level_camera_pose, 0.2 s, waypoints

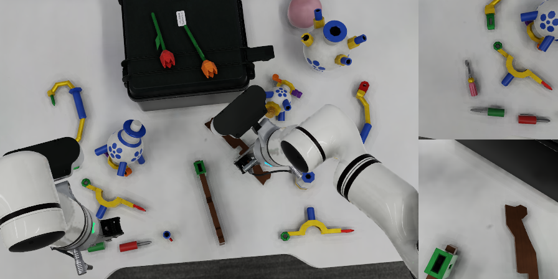R 75 961 238, -18 97 19, 73 0 68, 33. L -169 813 70, 0 100 1, 96 0 29, 21. Camera 977, 0 96 27, 100 0 0
R519740310482597519573500568033 L458703267500600501596500529021

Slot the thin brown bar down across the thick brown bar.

R518740310482597519573500568000
